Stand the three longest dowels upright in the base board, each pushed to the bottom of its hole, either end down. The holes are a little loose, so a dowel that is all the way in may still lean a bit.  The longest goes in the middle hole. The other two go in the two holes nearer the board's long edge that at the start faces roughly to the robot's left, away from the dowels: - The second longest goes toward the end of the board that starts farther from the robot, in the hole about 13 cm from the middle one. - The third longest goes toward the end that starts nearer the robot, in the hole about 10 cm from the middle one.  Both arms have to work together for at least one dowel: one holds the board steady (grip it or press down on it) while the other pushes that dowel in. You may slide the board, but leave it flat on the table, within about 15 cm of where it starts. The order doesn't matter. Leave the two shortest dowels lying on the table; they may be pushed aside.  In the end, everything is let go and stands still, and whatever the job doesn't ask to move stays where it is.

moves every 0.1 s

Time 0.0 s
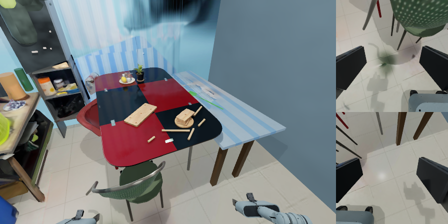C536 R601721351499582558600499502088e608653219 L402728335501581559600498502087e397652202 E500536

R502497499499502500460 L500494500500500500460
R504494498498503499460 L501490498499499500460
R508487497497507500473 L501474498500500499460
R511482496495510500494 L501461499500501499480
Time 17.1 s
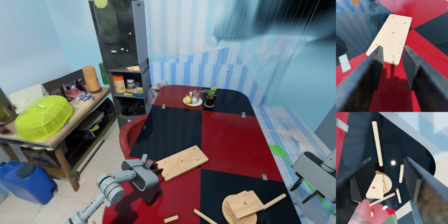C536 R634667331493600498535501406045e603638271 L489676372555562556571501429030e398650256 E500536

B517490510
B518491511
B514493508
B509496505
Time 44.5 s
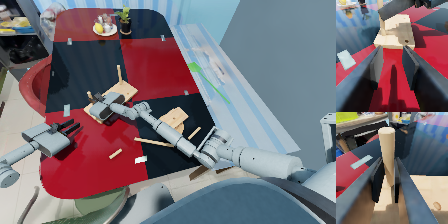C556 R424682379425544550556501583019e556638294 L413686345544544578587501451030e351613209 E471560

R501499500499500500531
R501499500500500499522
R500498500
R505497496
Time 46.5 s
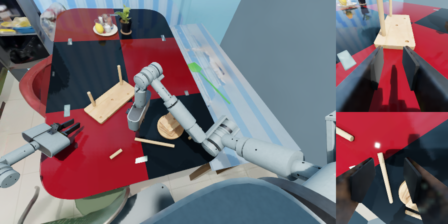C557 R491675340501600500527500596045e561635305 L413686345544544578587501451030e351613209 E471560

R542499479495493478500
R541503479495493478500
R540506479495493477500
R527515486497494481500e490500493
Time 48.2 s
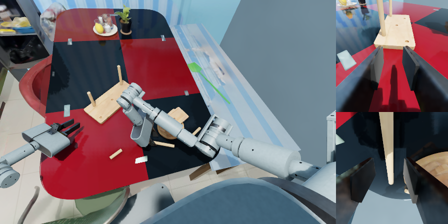C556 R510694330543590494514500599045e556634303 L413686345544544578587501451030e351613209 E471560

R501517499e499503490
R500513499e498503491
R500509498
R500505499
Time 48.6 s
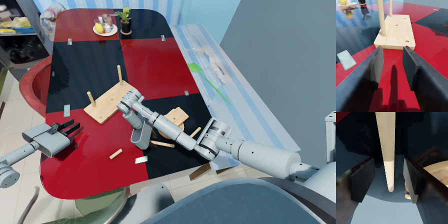C556 R510699330544590495514499599045e556635300 L413686345544544578587501451030e351613209 E471560

R500502500
hold
hold
hold
R500500500500501500460
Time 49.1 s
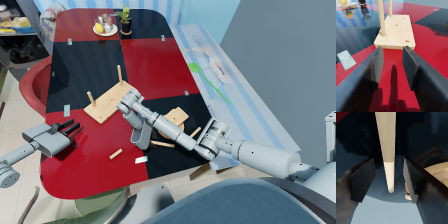C556 R510700330544590494514499599036e556635300 L413686345544544578587501451030e351613209 E471560

R500500500500500500460
R500500500500500500473
R500500500500500500487
R500500500499500500487
R500500500500500500487
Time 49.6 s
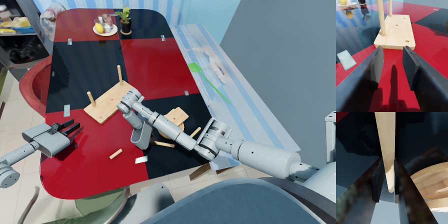C556 R510700330544590494514500599014e555635300 L413686345544544578587501451030e351613209 E471560

hold
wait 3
R500494499
R500488499
R499474499500502505490
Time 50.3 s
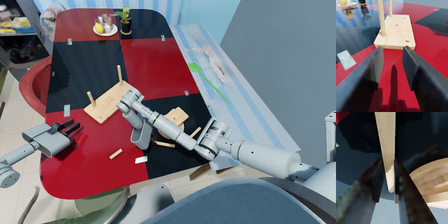C556 R511698329544589494514500599014e556635300 L413686345544544578587501451030e351613209 E471560

R498462499501504509490
R493455504502506513490
R489452508503507517490
R482455517504507518490
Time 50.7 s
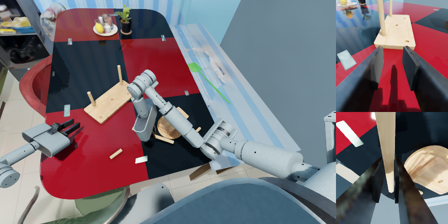C557 R507678330526596494521500598014e560636302 L413686345544544578587501451030e351613209 E471560

R476460523505508518490
R470467530505508518490e489494503
R467474533505507517490e488494502
R465476534506508517490
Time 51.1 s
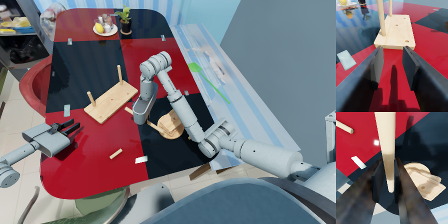C557 R494664345497600502534500594014e557634304 L413686345544544578587501451030e351613209 E471560

R465477535506508517490
R465478535506507517490
R465479535507507517490
R464482536508508516490
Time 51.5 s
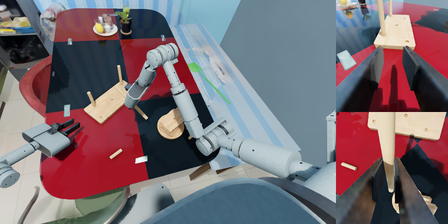C557 R481655359475596512543500590014e554632305 L413686345544544578587501451030e351613209 E471560

R464485536507508516490
R463491535508507516490
R461495536509507515490
R461503534509507515490
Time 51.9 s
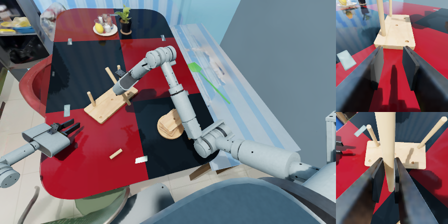C557 R461650377452582532554499584014e552632302 L413686345544544578587501451030e351613209 E471560

R461507533509508515490
R462513531509508514490
R461514531510507514490
R468520526508505511490
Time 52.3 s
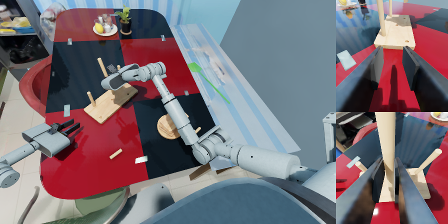C557 R445654393441564549564500577014e551634297 L413686345544544578587501451030e351613209 E471560

R474524521506504508490
R488526511503503504490
R499528502e510504503
R502519499e510503505
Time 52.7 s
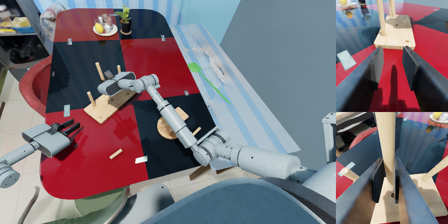C557 R439663396439558553566501575014e552634296 L413686345544544578587501451030e351613209 E471560

R503511500
R501504500
hold
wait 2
R503503498
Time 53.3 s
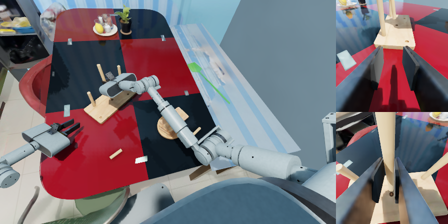C557 R441666396439559554566500575014e553635297 L413686345544544578587501451030e351613209 E471560

R506506496
R507509495
R507508495
R504507497
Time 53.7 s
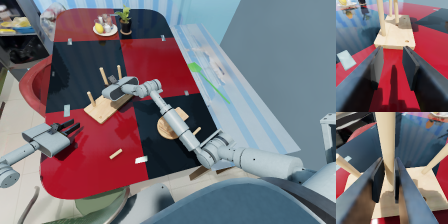C557 R443670394439559553566501575014e556637295 L413686345544544578587501451030e351613209 E471560

R501507499
R500507499
R500506499e505501505
R500506500e505500506
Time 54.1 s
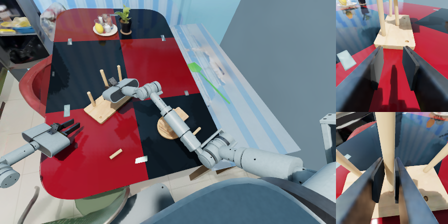C557 R443672393439559553566500575014e557637295 L413686345544544578587501451030e351613209 E471560

R501506501
R500505500
R499505500
R500506500
